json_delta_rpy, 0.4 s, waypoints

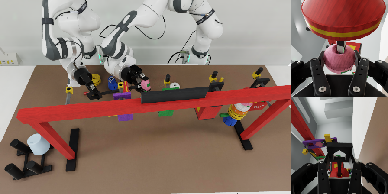R 557 -233 224, 80 60 4, -4 12 -99, 46. L 532 -9 258, 73 60 34, 29 19 -94, 57. Camera 1047 -42 876, -58 3 -81, 3 100 2

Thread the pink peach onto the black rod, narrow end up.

{"right": {"grip": 0.08}, "left": {"position": {"x": 0.2, "y": -3.1, "z": -3.8}, "rotation": {"roll": 0.0, "pitch": -0.2, "yaw": 0.4}, "grip": 0.18}}
